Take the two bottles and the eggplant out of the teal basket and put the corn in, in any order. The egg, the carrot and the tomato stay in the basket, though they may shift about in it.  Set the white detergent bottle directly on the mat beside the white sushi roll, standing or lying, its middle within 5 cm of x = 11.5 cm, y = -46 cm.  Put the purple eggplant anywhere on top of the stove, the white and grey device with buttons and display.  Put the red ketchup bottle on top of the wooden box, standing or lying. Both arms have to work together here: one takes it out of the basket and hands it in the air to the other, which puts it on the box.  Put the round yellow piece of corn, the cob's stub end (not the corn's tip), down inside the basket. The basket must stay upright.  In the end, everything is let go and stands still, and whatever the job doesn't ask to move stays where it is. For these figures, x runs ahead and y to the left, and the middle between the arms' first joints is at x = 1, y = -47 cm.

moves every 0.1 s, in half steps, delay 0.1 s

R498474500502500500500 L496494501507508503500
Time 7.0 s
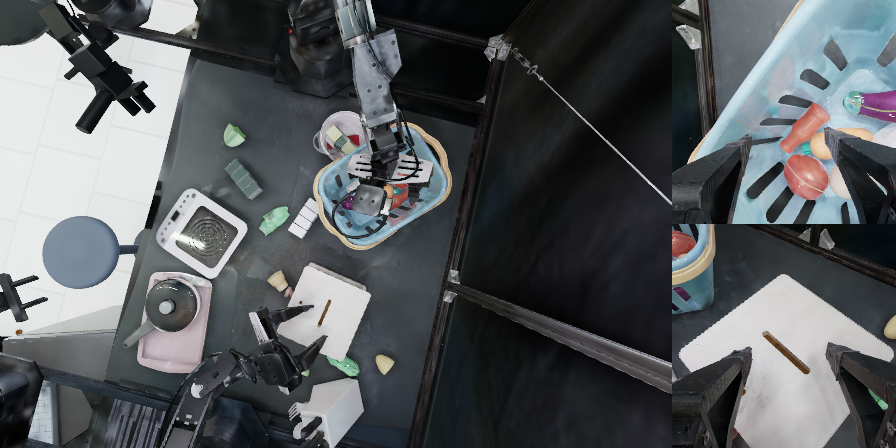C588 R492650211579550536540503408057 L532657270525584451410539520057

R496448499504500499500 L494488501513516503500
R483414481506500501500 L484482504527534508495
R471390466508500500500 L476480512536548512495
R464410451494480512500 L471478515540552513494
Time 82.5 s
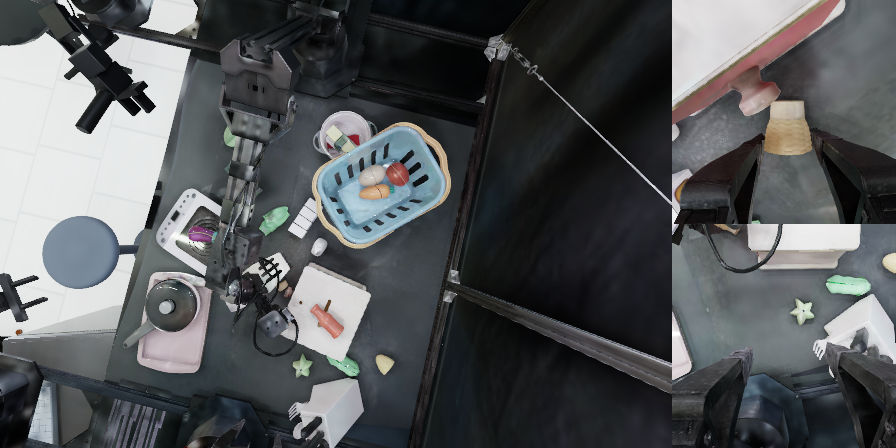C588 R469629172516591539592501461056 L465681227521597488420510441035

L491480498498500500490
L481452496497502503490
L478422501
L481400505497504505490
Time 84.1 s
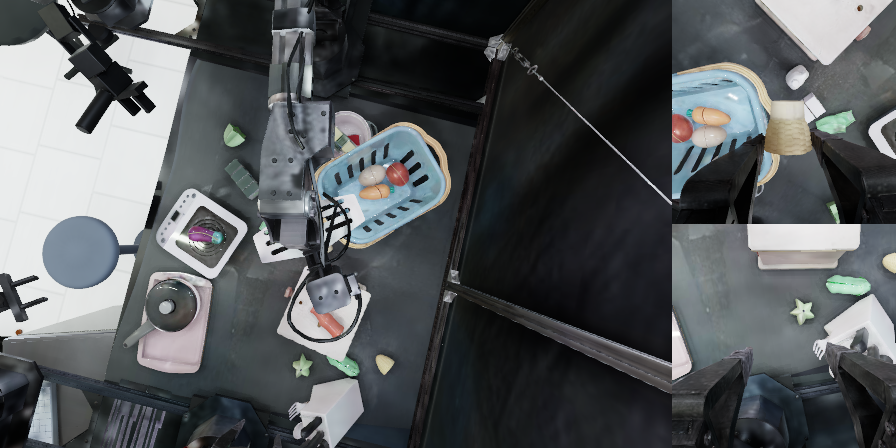C588 R469629172516591539592501461056 L496628253509598484407503463035

L607504580502512508490
L597530572502508508490
L565560550502506508490
L545576533502506508490
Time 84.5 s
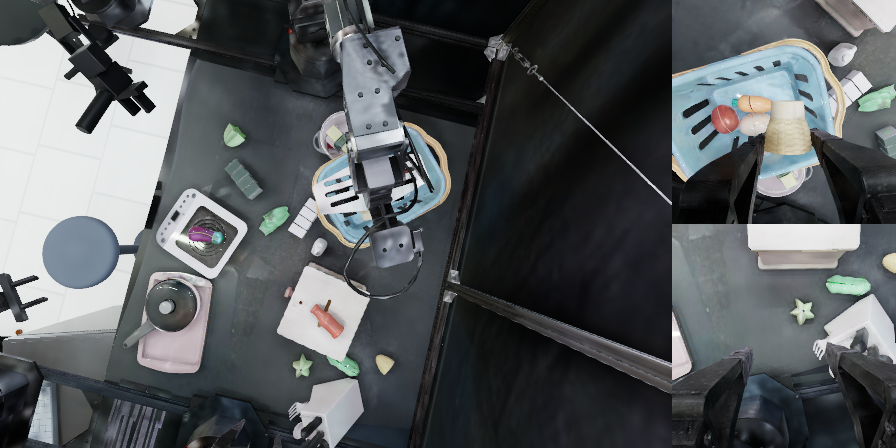C588 R469629172516591539592501461056 L516628268505598482404499471035

L523578519501506506490
L518572514501504506490
L512554509
L510542506
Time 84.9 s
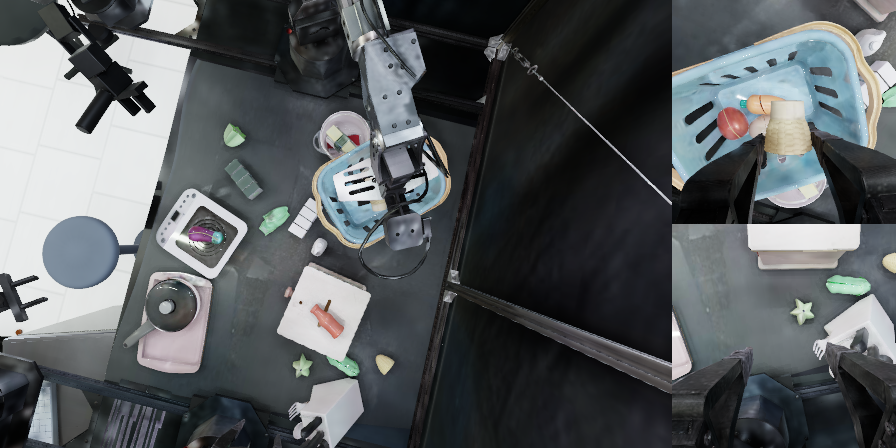C588 R469629172516591539592501461056 L519638271502598482403498475035

L509520502500500502490
L506504499500500500490
L504500499
L503502497
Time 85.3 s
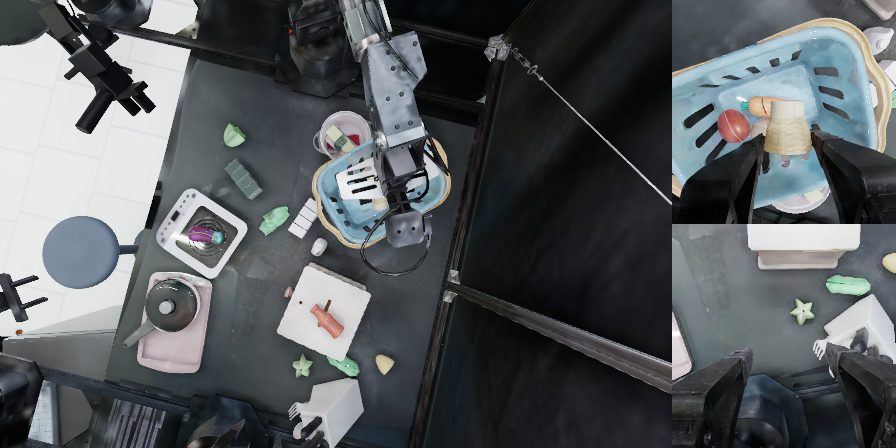C588 R469629172516591539592501461056 L520640271502598481403498475035

L503506497
L503506497
L503506497
L503506497
L503506497
L503506497
L503504497
L503504497
L503504497
L503504495
L503504495
L503504495
L503504495
L501506498
L501506498
L503504495
L501506498
L503506495
L501506498
L503506495
L503506495
L503506495
L501506498
L500534500503498503490
L499560504503498505490
L498596509503498505490
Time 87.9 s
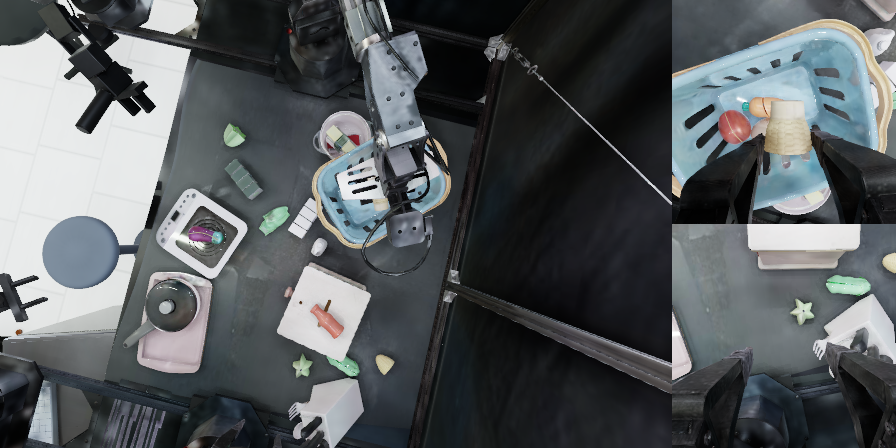C588 R469629172516591539592501461056 L520643271502598481403497475035

L496618511503500505490
L496620509
L496614511
L498598511
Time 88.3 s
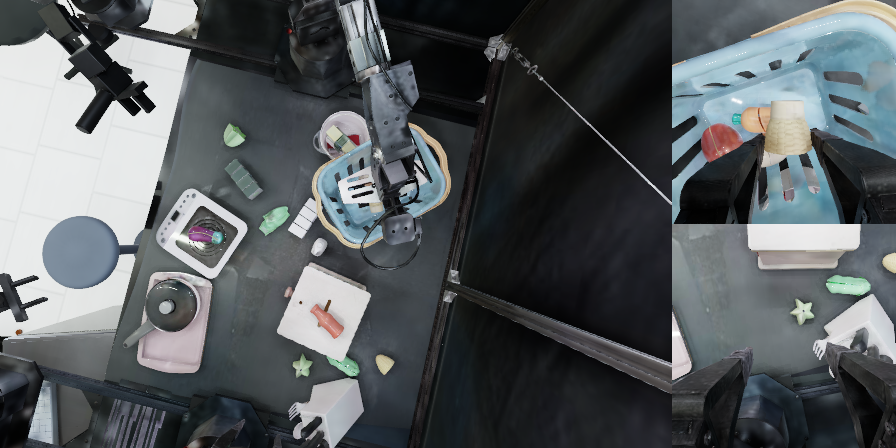C588 R469629172516591539592501461056 L520661271500598481403496474035

L498586511
L498572509
L496562509
L495558505
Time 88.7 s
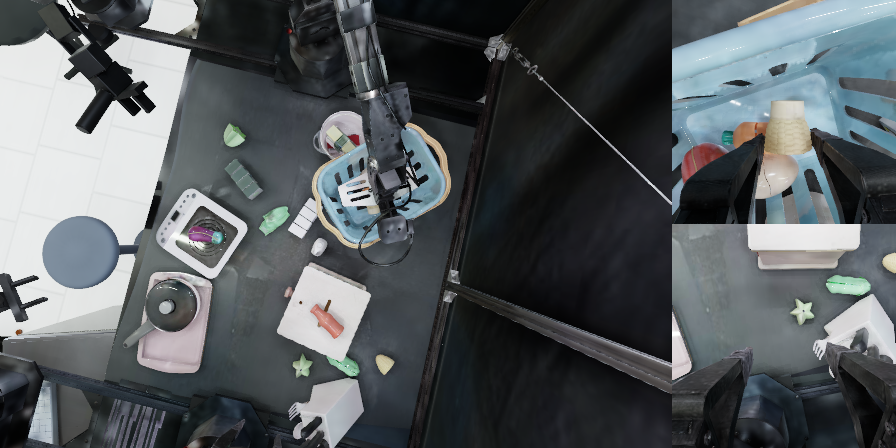C588 R469629172516591539592501461056 L520671272500598481403496474035

L495556503
L494552508
L492544510507500503490
L497520503502502501490
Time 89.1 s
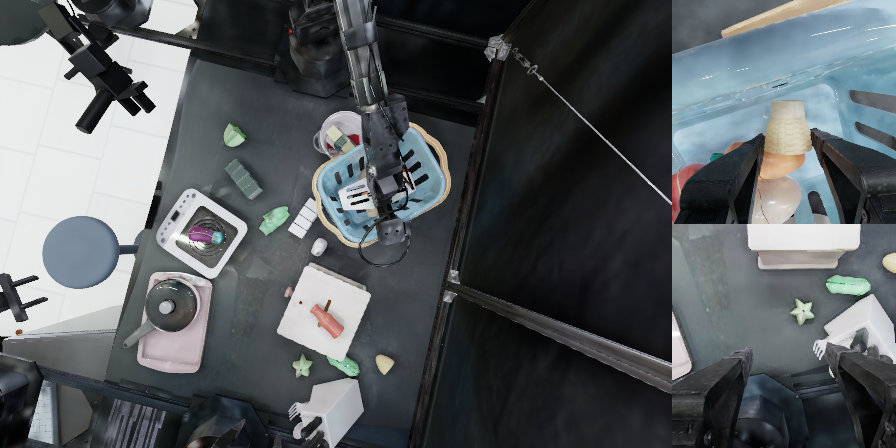C588 R469629172516591539592501461056 L521678271500598481404495473035

L499502496500502498490
hold
hold
L497502497
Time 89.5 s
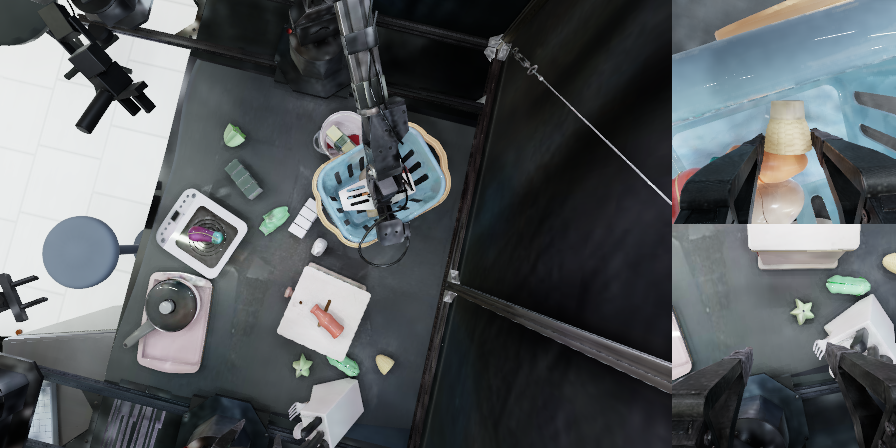C588 R469629172516591539592501461056 L521679271501598481403496474035

hold
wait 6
L498498500500500500514
L498494500500500500514
L500492500500500500512
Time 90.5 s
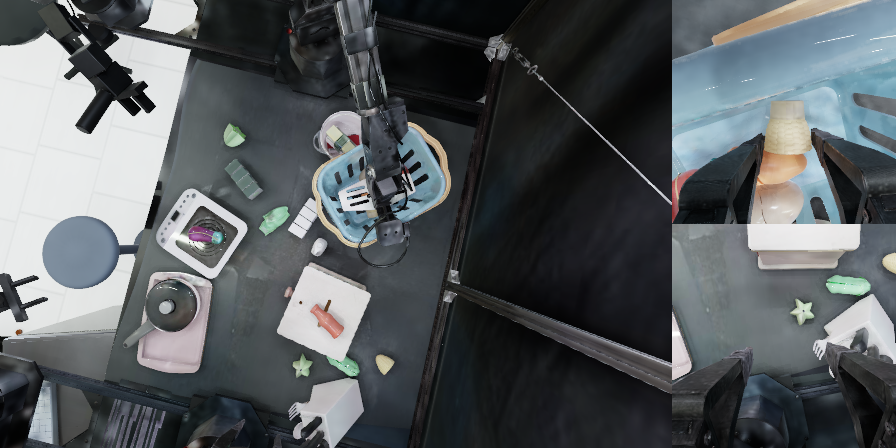C588 R469629172516591539592501461056 L521679270501598481404496474046

L500490500
L502476500
L505460497496498499500
L508432500
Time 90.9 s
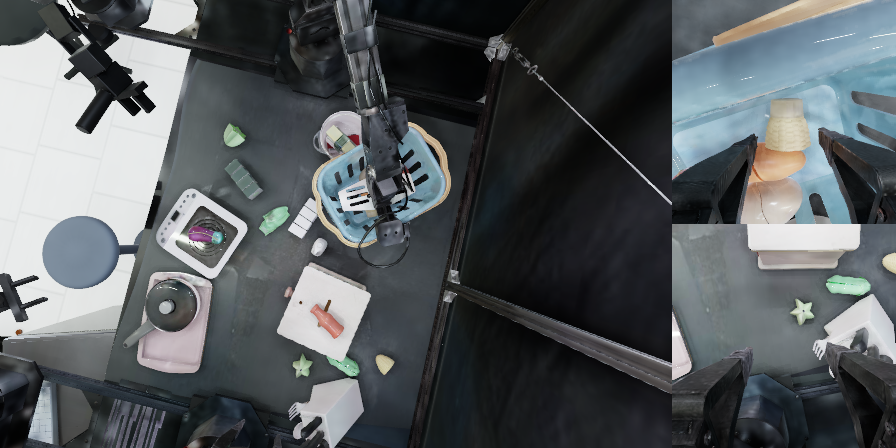C588 R469629172516591539592501461056 L521677270501598481403496474048

L510414506
L508392506
L507378504
L507376504
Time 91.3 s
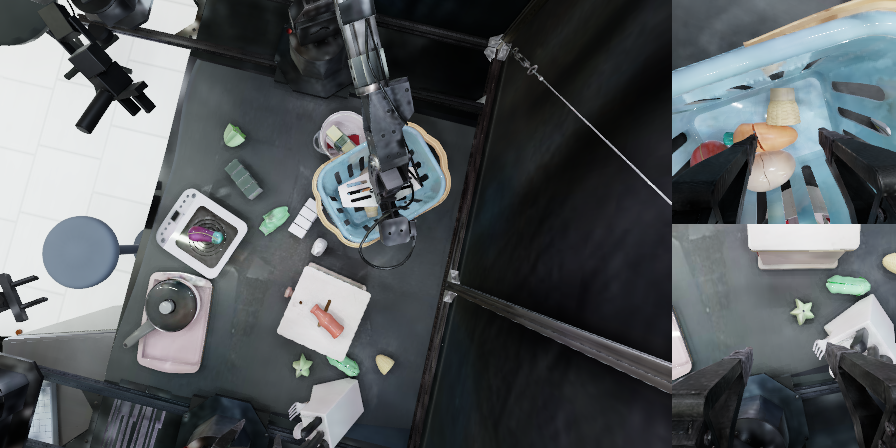C588 R469629172516591539592501461056 L521663270501598480403496475048

L505380505
L505394505500498498500
L503406505
L503422503
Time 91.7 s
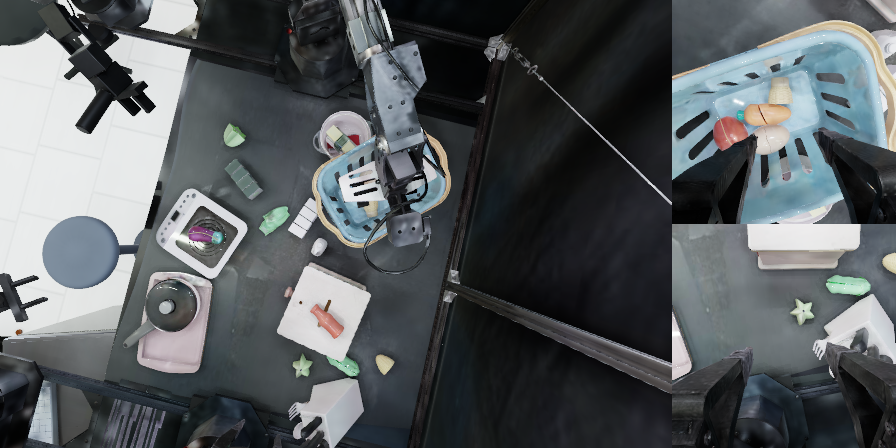C588 R469629172516591539592501461056 L521644271501598480403496474048

L500436502
L502452501
L500464502
L499486504
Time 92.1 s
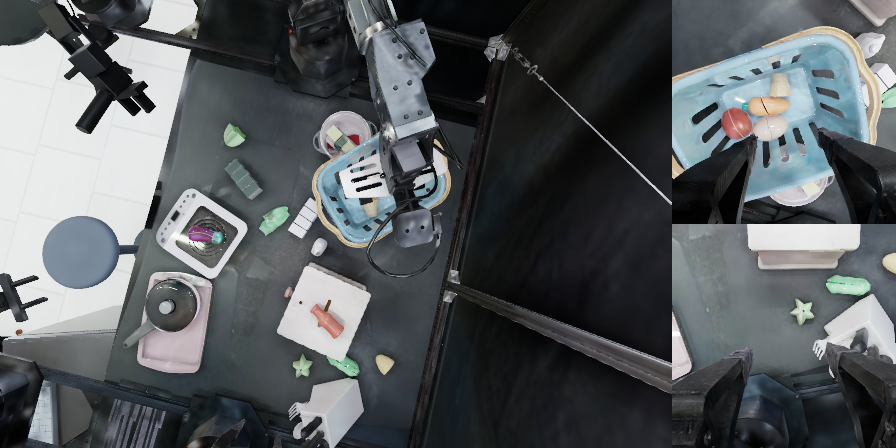C588 R469629172516591539592501461056 L521634271502598480404496474048

L495506505502502501500
L495508505
L495508505
L497506505
L497506505
L497508507
L497508507
L497506505
L497506505
L497506505
L497506505
L497506505
L497506505
L497506505
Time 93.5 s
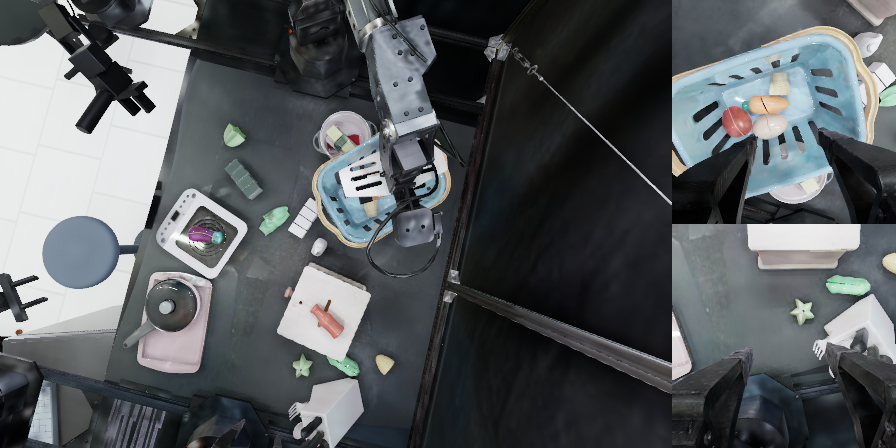C588 R469629172516591539592501461056 L521634271502598481403496474048

L499504502
hold
hold
hold
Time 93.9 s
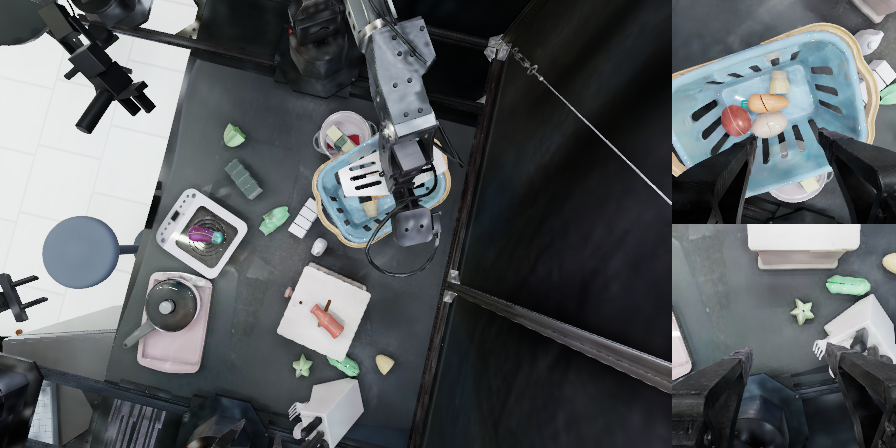C588 R469629172516591539592501461056 L521634271501598481403496474048

hold
hold
hold
hold
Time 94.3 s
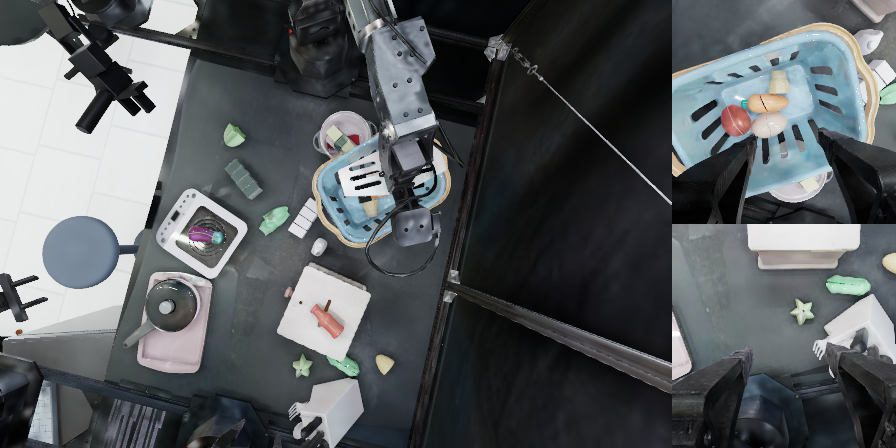C588 R469629172516591539592501461056 L521634271501598481403496474048

hold
hold
hold
hold
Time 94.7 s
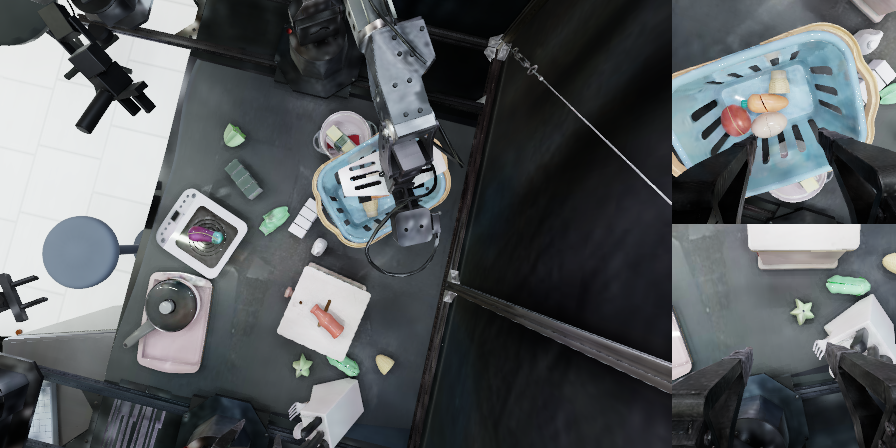C588 R469629172516591539592501461056 L521634271501598481403496474048

hold
hold
hold
hold
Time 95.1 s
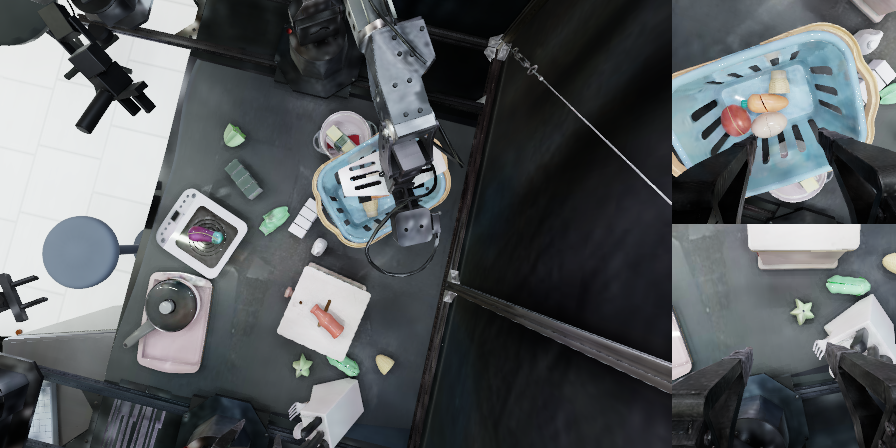C588 R469629172516591539592501461056 L521634271501598481403496474048

done
